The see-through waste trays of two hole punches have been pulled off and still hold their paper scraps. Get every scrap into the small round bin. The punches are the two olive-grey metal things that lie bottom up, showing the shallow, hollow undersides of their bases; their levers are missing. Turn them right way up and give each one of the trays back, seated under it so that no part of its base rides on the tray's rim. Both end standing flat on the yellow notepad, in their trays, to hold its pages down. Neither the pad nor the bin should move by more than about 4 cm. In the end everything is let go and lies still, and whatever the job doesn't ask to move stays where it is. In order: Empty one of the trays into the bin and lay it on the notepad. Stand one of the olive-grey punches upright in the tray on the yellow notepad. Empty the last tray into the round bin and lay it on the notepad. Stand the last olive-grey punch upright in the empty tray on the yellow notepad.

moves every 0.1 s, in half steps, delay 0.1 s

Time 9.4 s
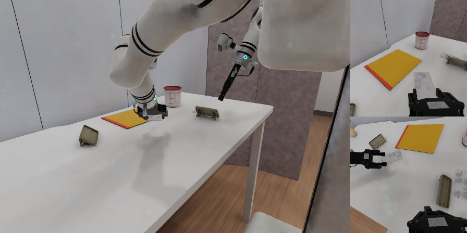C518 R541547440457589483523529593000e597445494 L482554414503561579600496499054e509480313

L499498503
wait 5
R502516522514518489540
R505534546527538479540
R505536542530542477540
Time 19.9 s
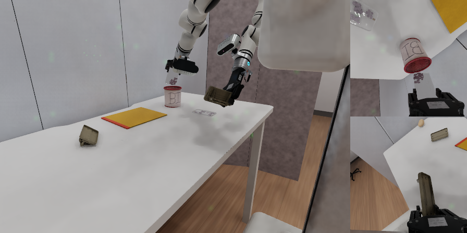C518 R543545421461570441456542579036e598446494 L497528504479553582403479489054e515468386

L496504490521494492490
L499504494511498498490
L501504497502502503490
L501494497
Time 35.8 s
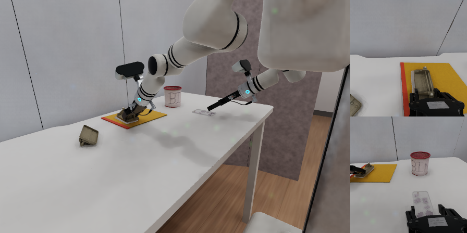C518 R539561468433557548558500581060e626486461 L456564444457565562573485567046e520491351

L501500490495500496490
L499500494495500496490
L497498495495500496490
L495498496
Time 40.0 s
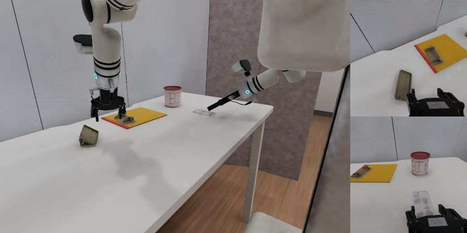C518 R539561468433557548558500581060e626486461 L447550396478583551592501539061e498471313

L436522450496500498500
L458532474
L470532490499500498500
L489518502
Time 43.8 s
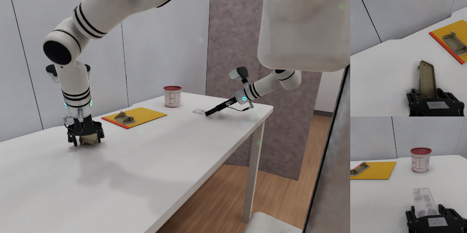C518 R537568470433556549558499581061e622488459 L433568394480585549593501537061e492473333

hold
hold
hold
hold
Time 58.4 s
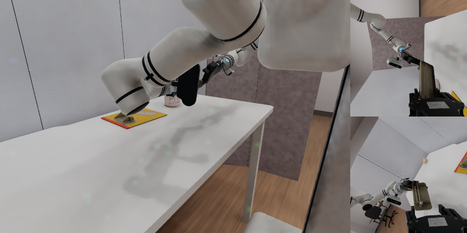C518 R522525434442523422468582548061e607475479 L501525422527508596490599495047e517488322

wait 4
R488504488
R479508478501500502500
R477506470
R478506469
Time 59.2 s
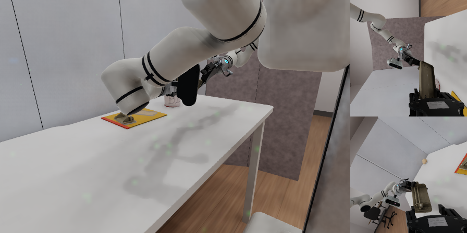C518 R519526432441523422468581549061e606476478 L501525422527508596490599495047e517488322

R478506469
R481506469
R487500480499500503460
R495498491499500503460
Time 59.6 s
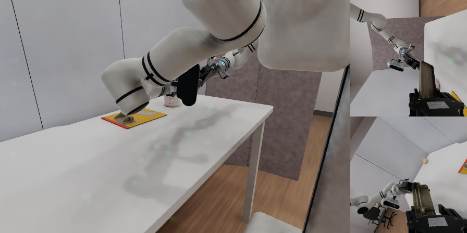C518 R515527426441523422467581549055e604478476 L501525422527508596490599495047e517488322

R498500497500500500460
R499500498500500500460
R499500498500500500460
R502500499500500500460
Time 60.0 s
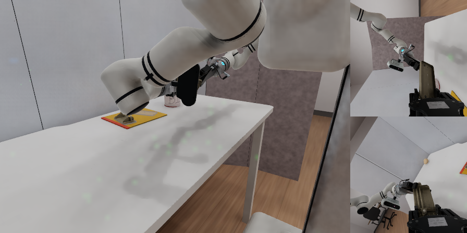C518 R515527426441523422467581549045e604478475 L501525422526508596490599495047e517488322

hold
hold
hold
hold
L503500501500500500515
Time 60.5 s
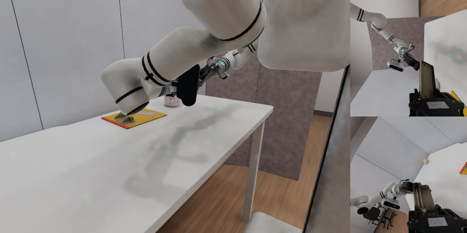C518 R515527426441523423467581549045e604478475 L501525422526508596490599495047e517488322

L503500501500500500515
L500500500500500500514
L499504498
L499504498
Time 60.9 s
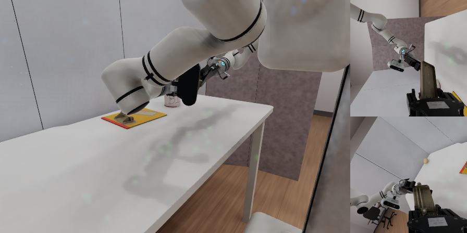C518 R515528426441523422467581549045e604478475 L502525422527507596490599495061e517488322

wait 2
L497502476
L493500455
L495502428
L500504413
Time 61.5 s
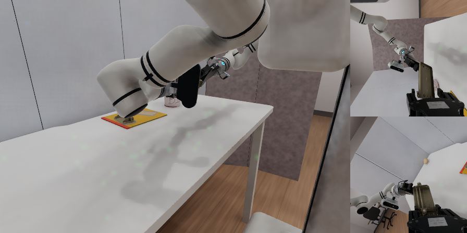C518 R515527426441523422467581549045e604478476 L501525416527507596490599495061e518487319

R492510521512510500490 L510510398
R487520543525520499490 L515510395
R486532569537528499490 L522514390
R484538585545532501490 L524514389
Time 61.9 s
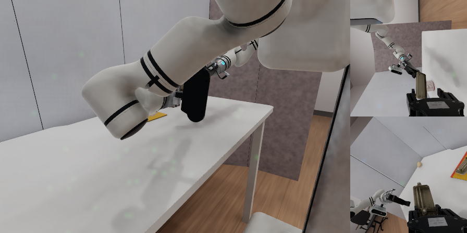C518 R513530431434531431472575561045e610477477 L504526396527507596489599495061e519484311

R483540590548534498490 L523512404
R482538589549534496490 L516510420
R470534582549532496490 L509504457
R457530578550530497490 L502500487
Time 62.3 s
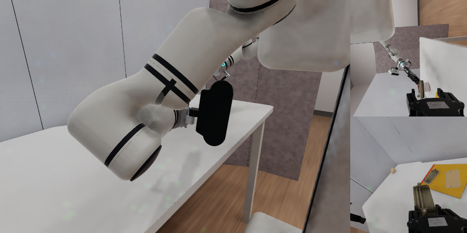C518 R509540447423552463493551586045e617471481 L509528378526508596490599495061e519482307

R429524572552526496490
R402514570553524498490
R370504559552524501490
R370518528545522496490
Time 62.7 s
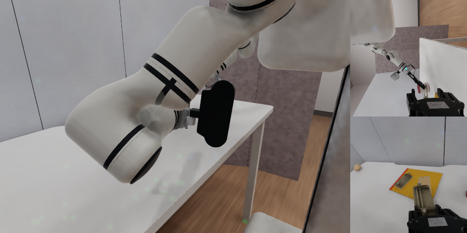C518 R498549463423564500515518597045e592460486 L509528377527508596490599495061e519482307

R388536501535516492490e355516390
R402544497531514493490e388532371
R425542492523510495490
R445542487515506498490
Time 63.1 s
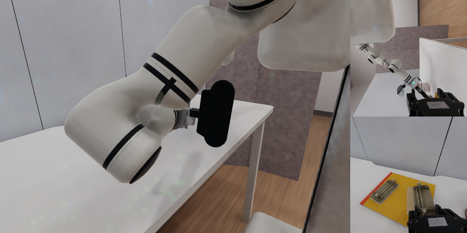C518 R479558469430566527529492595045e566463468 L509528377527508596490599495061e519481307

R473526486508502498490
R490506487
R494496494
R493494504
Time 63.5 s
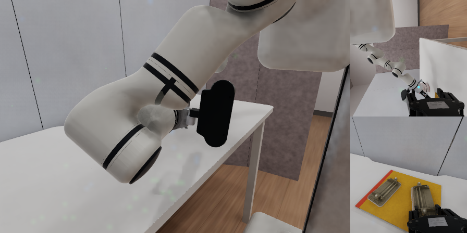C518 R474563467431566532531487594045e563468456 L509528377527508596490599495061e519481307

R493494504
R495494503
R498496501
hold
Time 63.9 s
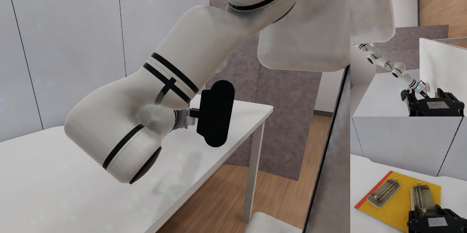C518 R474563467431565532531487594045e562468456 L509528377527508596490599495061e519481307

hold
hold
R498502501
R499504503501498502490
R502508499
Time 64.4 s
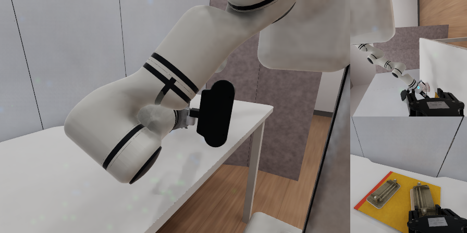C518 R473562467431564532531486594045e563468455 L509528377527508596490599495061e519481307

R506514499
R503514498
R503514498
R503514498
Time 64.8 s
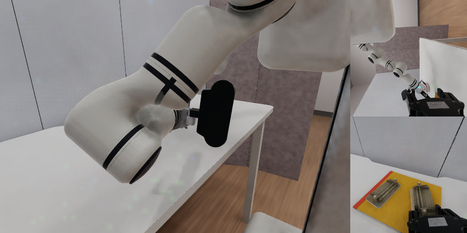C518 R473564468430564532530486594045e563470454 L509528377527508596490599495061e519481307

R505514497
R500500500
R500500500500500500490
hold
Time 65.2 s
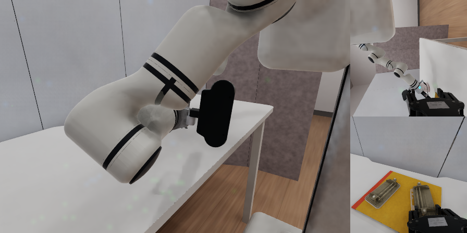C518 R473564468430564532530486594045e563470453 L509528377527508596490599495061e519481307

hold
R503504498
R508502498498500497490
R512500493499502494490
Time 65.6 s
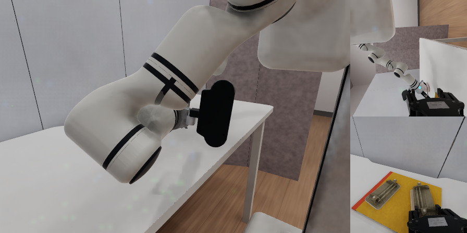C518 R473564468430564532530485594045e563470453 L509528377527508596490599495061e519481307

R510496494
R507496493
R508496498499500498490
R506498499498500497490
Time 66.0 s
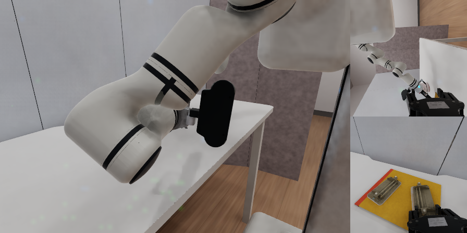C518 R475564466432566532530485594045e563469455 L509528377527508596490599495061e519481307

R503498498499500494490
R501498497499500494490
R500498493497500495490
R498498492
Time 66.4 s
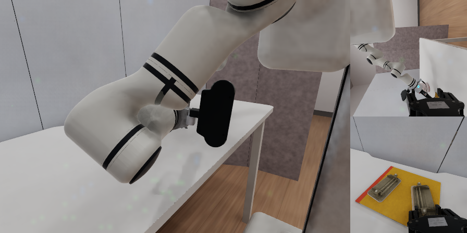C518 R476564466435569532530485594045e562467456 L509528377527508596490599495061e519481307

R496498490497500499490
R495500491492500502490
R495502491489500505490
R499504498490500504490
